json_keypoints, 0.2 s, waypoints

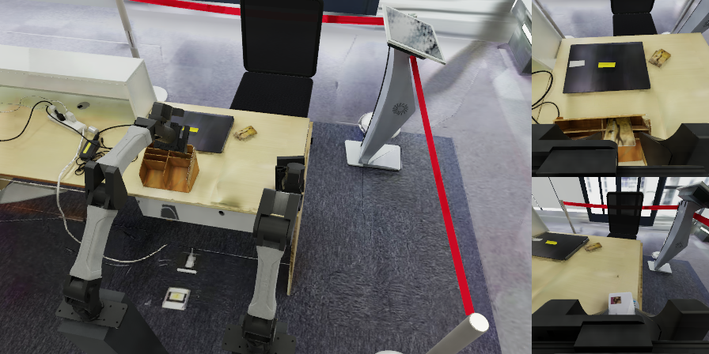R 562 -248 82, 89 19 -41, 22 -98 1, 49. L 600 191 133, 64 -3 -77, -5 -100 0, 72. Camera -300 -329 1087, 65 12 -75, 18 -98 0
{"right": {"points": [455.3, -271.4, 131.0, 554.8, -214.8, 81.2, 569.6, -282.1, 82.0]}, "left": {"points": [523.6, 194.5, 225.9, 597.5, 144.5, 133.3, 602.4, 236.8, 133.5]}}

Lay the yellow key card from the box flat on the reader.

{"right": {"points": [457.3, -274.2, 135.8, 559.3, -221.0, 89.3, 572.8, -283.2, 91.4]}, "left": {"points": [523.6, 194.4, 225.8, 597.2, 144.0, 132.9, 602.4, 237.5, 133.5]}}
